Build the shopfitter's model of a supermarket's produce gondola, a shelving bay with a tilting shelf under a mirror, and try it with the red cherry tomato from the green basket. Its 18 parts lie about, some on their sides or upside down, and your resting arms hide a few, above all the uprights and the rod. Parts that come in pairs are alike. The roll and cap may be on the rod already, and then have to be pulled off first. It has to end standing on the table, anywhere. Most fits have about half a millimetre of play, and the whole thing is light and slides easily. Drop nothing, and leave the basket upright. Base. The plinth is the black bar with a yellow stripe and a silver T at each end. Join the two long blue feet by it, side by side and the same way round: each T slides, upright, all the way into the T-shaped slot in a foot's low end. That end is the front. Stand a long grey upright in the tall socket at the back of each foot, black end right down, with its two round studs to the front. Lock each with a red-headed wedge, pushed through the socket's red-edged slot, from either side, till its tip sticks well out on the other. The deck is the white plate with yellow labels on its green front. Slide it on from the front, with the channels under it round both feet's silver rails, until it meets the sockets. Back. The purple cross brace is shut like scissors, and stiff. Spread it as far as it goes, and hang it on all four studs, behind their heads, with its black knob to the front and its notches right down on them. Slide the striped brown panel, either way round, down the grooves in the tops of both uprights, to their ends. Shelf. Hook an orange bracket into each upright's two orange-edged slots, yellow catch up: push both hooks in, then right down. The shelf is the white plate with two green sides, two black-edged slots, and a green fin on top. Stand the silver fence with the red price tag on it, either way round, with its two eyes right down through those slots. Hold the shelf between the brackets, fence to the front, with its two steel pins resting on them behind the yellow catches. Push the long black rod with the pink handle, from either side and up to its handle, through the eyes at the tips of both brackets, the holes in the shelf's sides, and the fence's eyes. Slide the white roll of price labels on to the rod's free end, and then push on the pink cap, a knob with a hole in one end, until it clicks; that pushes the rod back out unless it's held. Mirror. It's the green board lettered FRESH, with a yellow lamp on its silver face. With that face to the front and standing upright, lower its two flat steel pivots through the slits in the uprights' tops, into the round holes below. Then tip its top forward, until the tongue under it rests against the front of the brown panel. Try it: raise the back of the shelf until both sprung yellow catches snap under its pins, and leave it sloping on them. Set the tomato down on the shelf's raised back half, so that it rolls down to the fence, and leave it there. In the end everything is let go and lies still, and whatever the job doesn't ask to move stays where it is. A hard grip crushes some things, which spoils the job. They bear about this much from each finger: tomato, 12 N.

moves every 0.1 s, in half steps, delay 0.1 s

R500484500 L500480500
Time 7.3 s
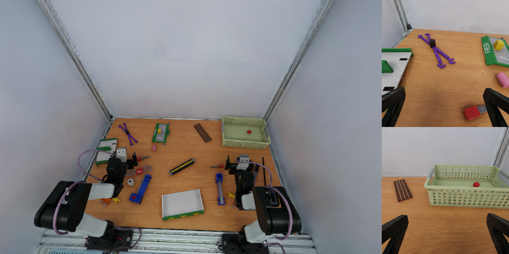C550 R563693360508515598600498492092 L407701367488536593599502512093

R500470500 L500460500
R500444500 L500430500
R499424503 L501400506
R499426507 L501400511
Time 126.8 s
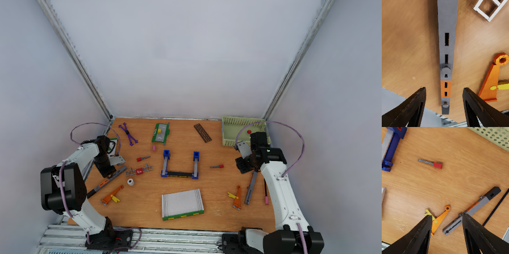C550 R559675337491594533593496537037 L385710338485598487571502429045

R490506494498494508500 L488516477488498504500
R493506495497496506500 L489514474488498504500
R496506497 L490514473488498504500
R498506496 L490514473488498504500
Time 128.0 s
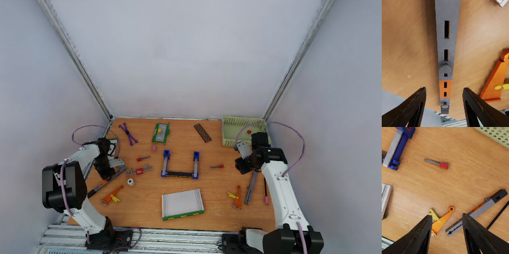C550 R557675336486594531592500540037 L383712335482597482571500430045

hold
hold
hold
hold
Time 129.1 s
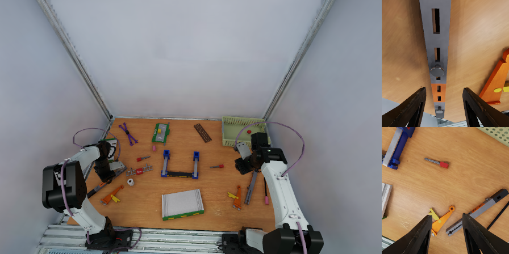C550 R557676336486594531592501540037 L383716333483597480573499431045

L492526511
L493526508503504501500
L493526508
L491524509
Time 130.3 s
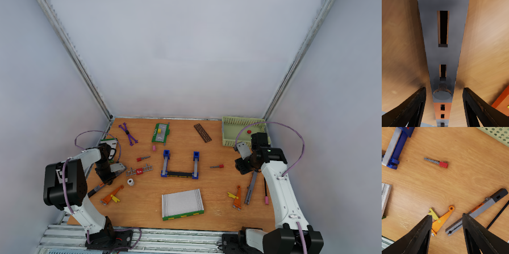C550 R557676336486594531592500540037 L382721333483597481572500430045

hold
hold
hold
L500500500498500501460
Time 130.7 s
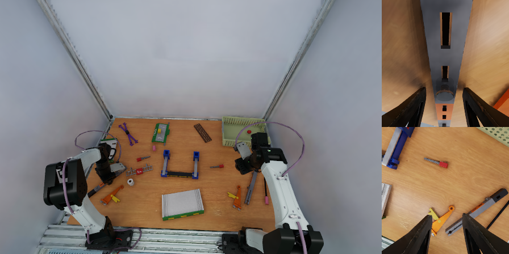C550 R557676336486594531592500540037 L382721334482597482571500430045

L500500500498500501460
L500500500500500500472
L500498500500500500484
L500498500500500500484
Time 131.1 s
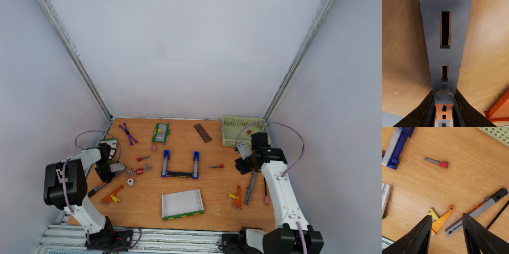C550 R557676336486594531592500540037 L382722334482597482571500430018

L500500500500500500484
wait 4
R481508515503490505500 L500486500
R462514527505480509500 L500474500
R419530552511456521540 L500454500
R381542570517434532540 L500436500
R346548576526414540540 L501428502
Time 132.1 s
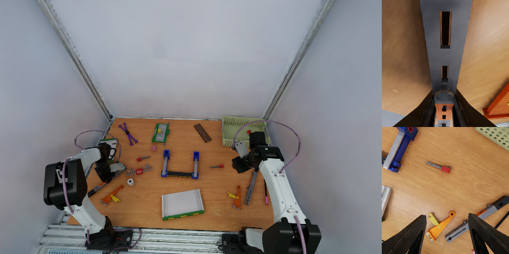C550 R552680342478593530587504550075 L382719333482596480571498430018

R327544575533406548517 L500428500
R318534559542402553511 L500426509505502502490
R314526547546400557500 L501426518509504504490
R318526529549400558500 L511416551524506510490
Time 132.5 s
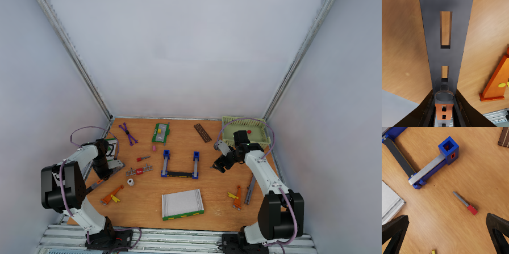C550 R529691351449582524557512581091 L381711335482597482571500430018

R323526520553402560500 L523408576539508518490
R341536513556408554500 L554414609561504522490
R355544509559416550500 L582426633579498526490
R389532505553432540500 L606432643594488518490
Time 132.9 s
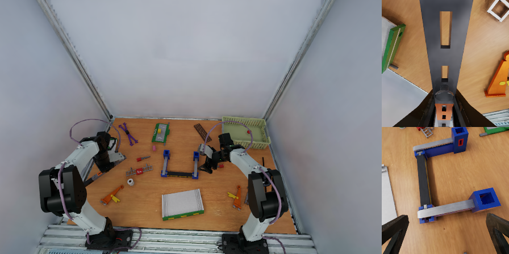C550 R509700353427567512522506597091 L385703344475597497567515427018

R414520501546448535500 L619432645602480509490
R444496498532466526500 L628426629605476493490
R463482495522476520500 L632412620609474483490
R473480492513484516500 L642394603610474468490
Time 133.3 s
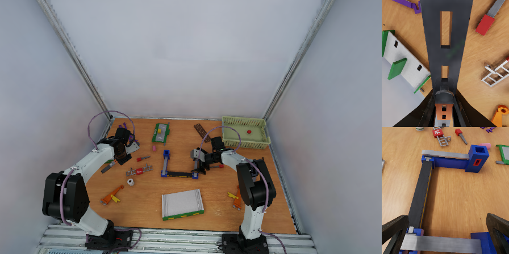C550 R499706355418557507500488599091 L407697362470588538566548442018

R477482487507486512500 L647378592610476459490
R479486486503488510500 L651366571607478445490
R480488484500488509500 L654358554604480435490
R484490486500490509500 L652352530598482425490
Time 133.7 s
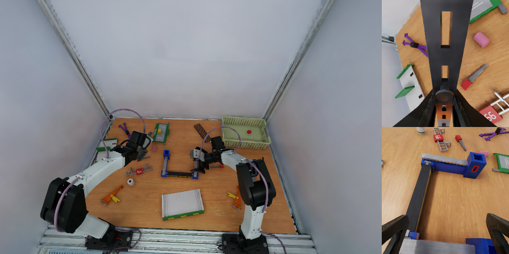C550 R497704355416554506497484599091 L430686371480570569577554467018

R488492490498494505500 L652344514595484415490
R495496496 L641346497586486406490
L631348486580488400490
L599398506564488407490
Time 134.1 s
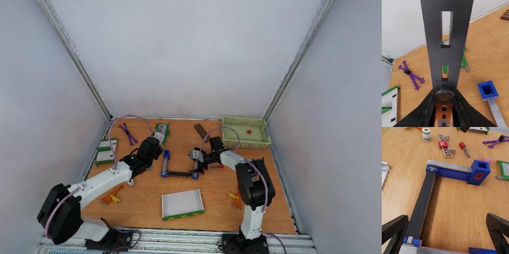C550 R496703354414552504495484599091 L454674369498547588592535483018

L572448529549490417490
L539494543535490434490
L520526546524492451490
L511516533521496464490
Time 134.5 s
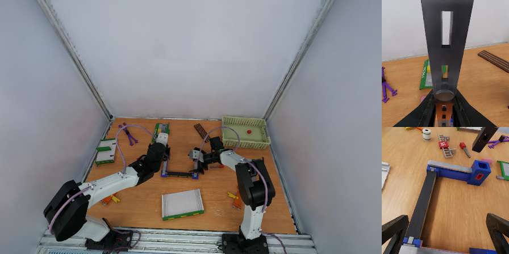C550 R496704353414552504495485599091 L462675371505535593598514490018

L510486522521498468490
L510480510516502475490
R500498504 L512480505513502482490
R500498504 L509482504511502483490
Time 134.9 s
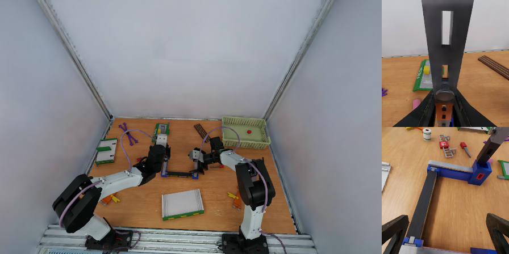C550 R496704353414552503495485599091 L462678374505530595600506493018

R500498504 L509482504510502485490
R500498504 L508482502509502486490
R500498504 L508482502509502486490
L507482501510502488490
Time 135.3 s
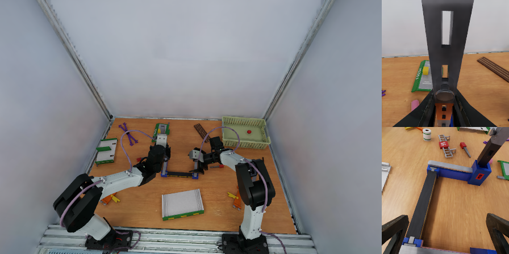C550 R496703353414552503495485599091 L462678375506529595600505493018

L505482502508502489490
L505482502505502493490
L504484503504502495490
L502486504
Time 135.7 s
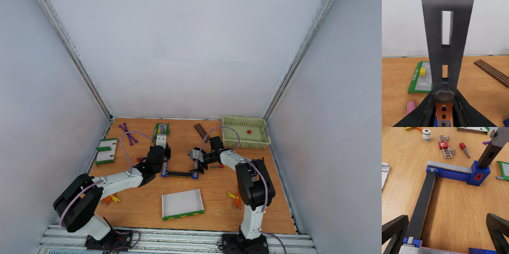C550 R496703354414552504495485599091 L463677375508527596600500491018

L501488502
L498490501
L498492501
L498492501
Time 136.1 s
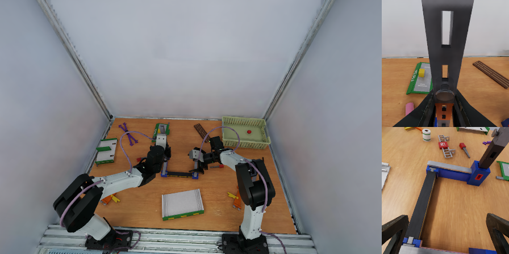C550 R496703354415552504495485599091 L463677375509526596600500491018

L498492501
L500492500
L500492500
L500492500
L500494500
L500494500
L500494500
L500494500
L500496500
hold
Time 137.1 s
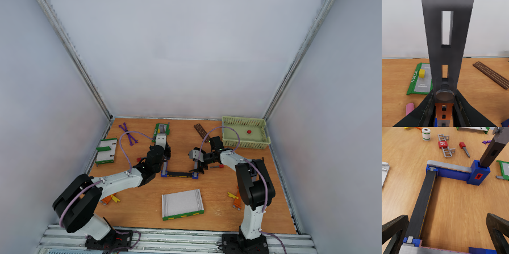C550 R496703354415552504495485599091 L463676375509526596600499491018

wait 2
L498500501500496500490
L494502501500492500490
L493504499500492500490
L495508498500492500490
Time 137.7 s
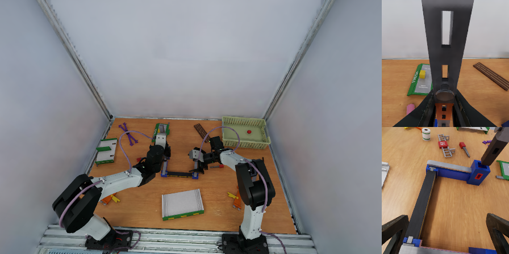C550 R496703354415552504495485599091 L463675375507525597600500493018

L499512498
L501512497
L504512498
L504512498
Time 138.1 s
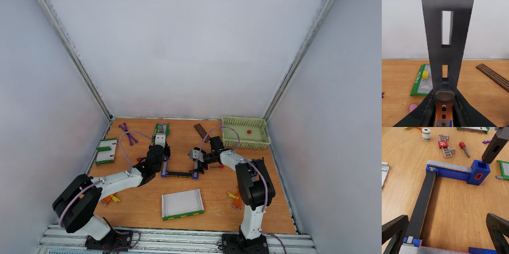C550 R496703354415552504495485599091 L462675375505525597600500495018

L504512498
L502512499
L502512499
L504512498
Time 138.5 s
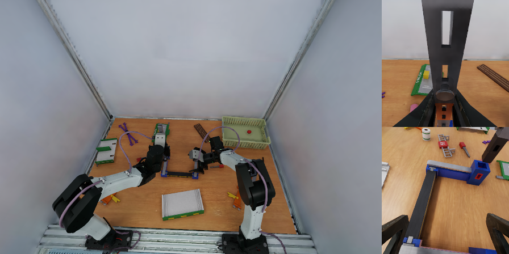C550 R496703354415552504495485599091 L461675375504525597600500496018

L504510498
L504506498
hold
hold
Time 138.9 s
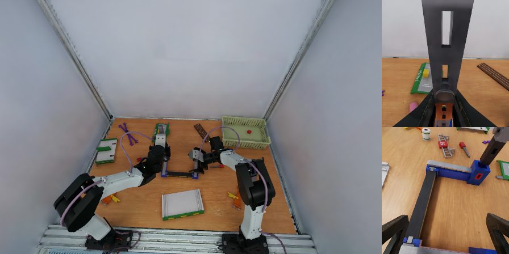C550 R496703354415552504495485599091 L462676375504525597600500496018

hold
L501502497
L503504496500502500490
L503506496
L501508497
L499516498
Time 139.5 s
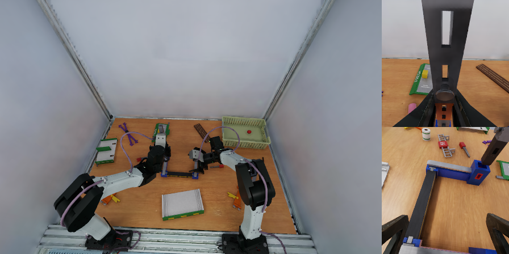C550 R496703354415552504495485599091 L462676375504524597600499496018

L498520496
L498524496
L495526496
L498520496
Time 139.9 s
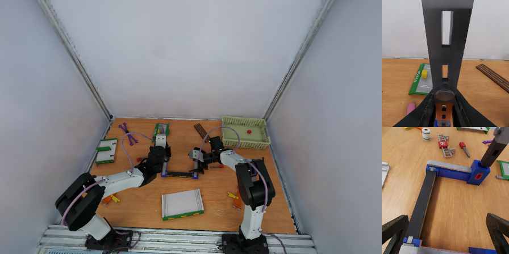C550 R496703354415552504495485599091 L462677375504524597600499496018

L498516496
L498512496
L497510495
L497512495
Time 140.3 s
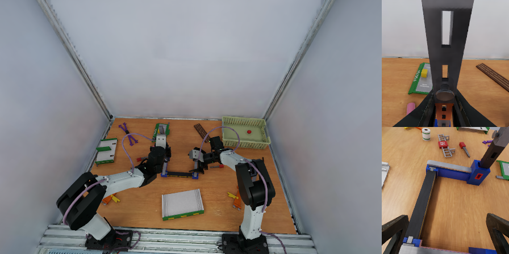C550 R496703354415552504495485599091 L462678375504524597600499496018

L498512496
L498510496
L498510496
L498510496
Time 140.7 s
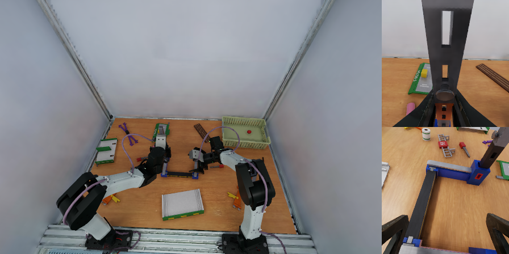C550 R496703354415552504495485599091 L462678375504524597600498496018

L498510496
L499510498
L499510498
L499510498
L499510498
L499510498
L499510498
L499492498498500501490
L500472500500500500490
L496474497498500501490
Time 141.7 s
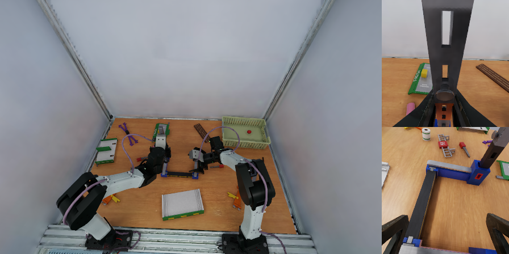C550 R496703354415552504495485599091 L462678375505524597600498496018

L495478498496500502490
L498470501
L500468504504500495490
L503468505507500496490
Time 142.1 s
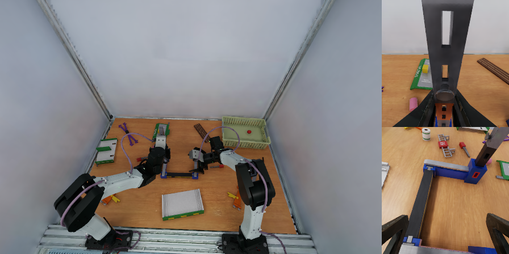C550 R496703354415552504495485599091 L462680374505528596600501495018

L501468506507498496490
L503470505507500496490
L503472505507500496490
L501472506507498496490
L503472505507500496490
L503472505507500496490
L503472505507500496490
L503472505507500496490
L503472505507500496490
L503472505507500496490
L503472505507500496490
L503474505507500496490
L503474505507500496490
L503474505507500496490
L503474505507498496490
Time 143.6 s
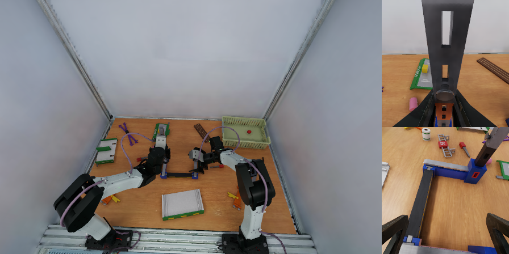C550 R496703354415552504495485599091 L462680374505528596600501494018

L502476504506498494490
L502478504506498494490
L499482503506498494490
hold
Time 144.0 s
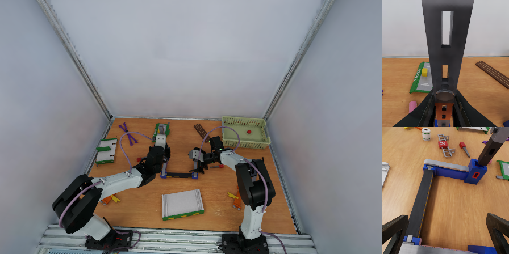C550 R496703354415552504495485599091 L462676374506526596600500494018

L498516501
L497520499
L497522499
L497522499
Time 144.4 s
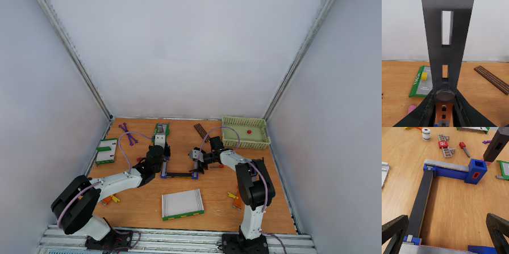C550 R496703354415552504495485599091 L462673375506523597600498494018

L499522498
L499522498
L499520498
L497514499
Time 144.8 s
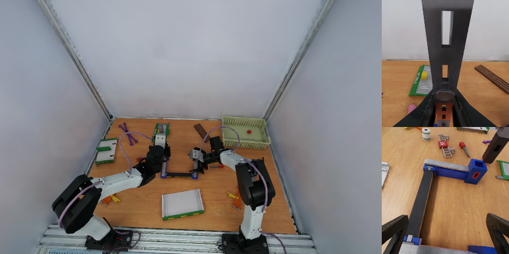C550 R496703354415552504495485599091 L462675375506524597600499494018

L498510496
L499506498
hold
hold
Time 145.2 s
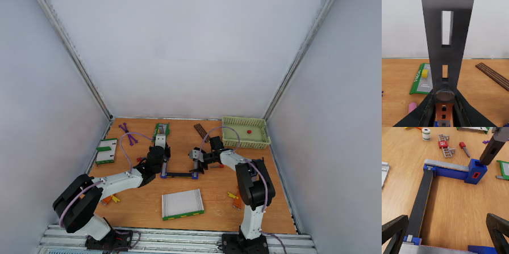C550 R496703354415552504495485599091 L462676374505525597600500494018

hold
L499500494500498500490
L498500488
L497502490
L496500493
L498492496
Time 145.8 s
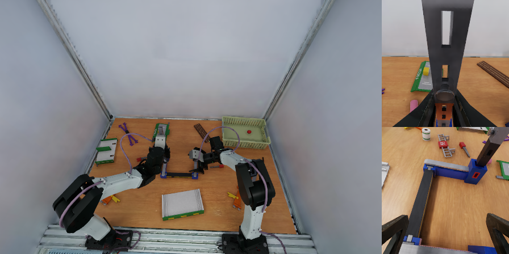C550 R496703354415552504495485599091 L461678374504526596600500495018

L500490496
L500490496
L501490497
L501490497
L499490498
L499490498
L499490498
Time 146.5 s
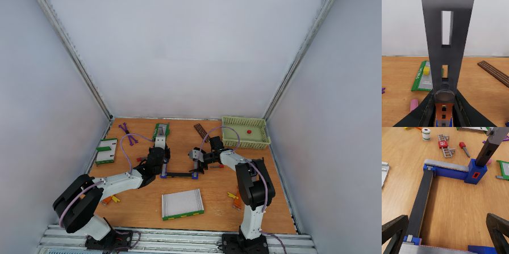C550 R496703354415552504495485599091 L461678373504526596600500496018

L499490498
L499492498
L500494500
hold
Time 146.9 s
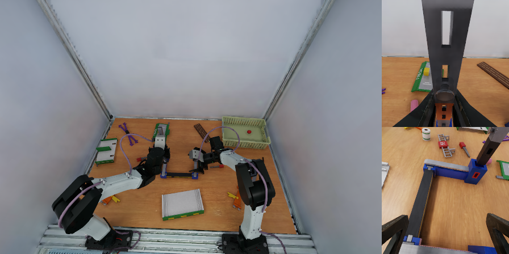C550 R496703354415552504495485599091 L461677373504525597600500496018

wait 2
L500502500
L499502498
L499504498
L499506498
L499508498
L500510500
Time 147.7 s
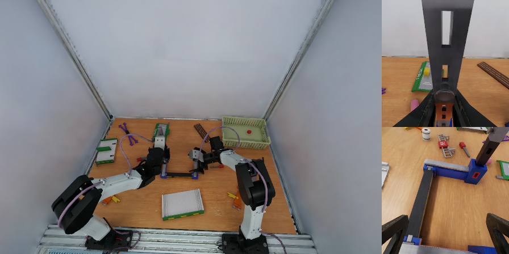C550 R496703354415552504495485599091 L461677373504525597600500496018

L500512500
L500516500
L501514502
L501514502
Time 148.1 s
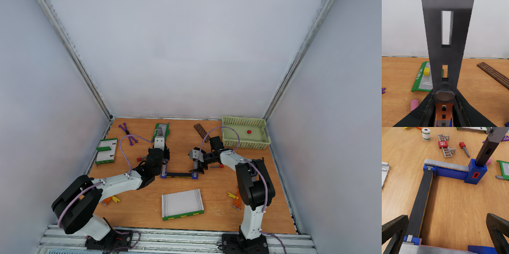C550 R496703354415552504495485599091 L461677373504524597600499496018

L502514504
L503514501
L503516501
L501516502
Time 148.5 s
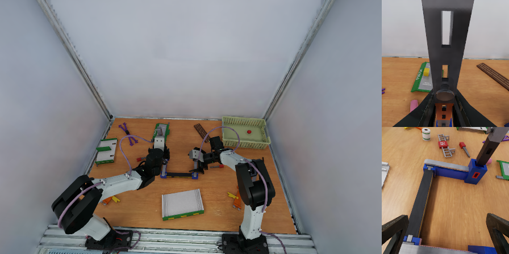C550 R496703354415552504495485599091 L461677373504524597600499496018

L501514502
L500510500
L500506500
L500506500
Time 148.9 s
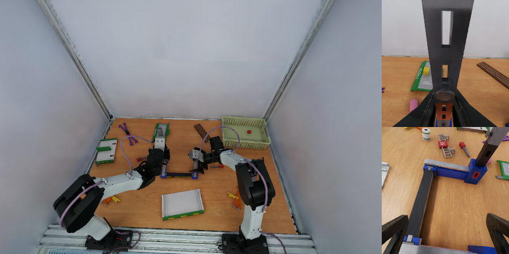C550 R496703354415552504495485599091 L461679373504524597600499496018

L500506500
L500504500
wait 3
L498518501
L498534501
L499548503
L501546502
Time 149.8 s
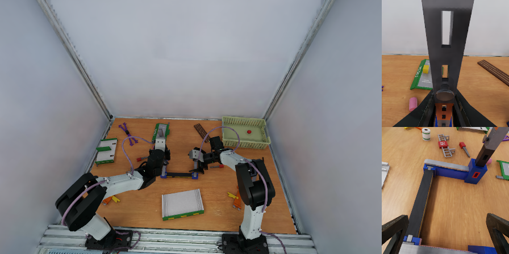C550 R496703354415552504495485599091 L461683373504526597600500496018

L501528502501500497490
L503520501
L501518502
L503520501
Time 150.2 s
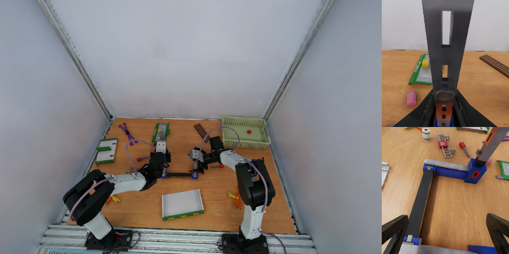C550 R496703354415552504495485599091 L461688373504526596600500496018

L501520502
L503516501
L500512500
L502506499
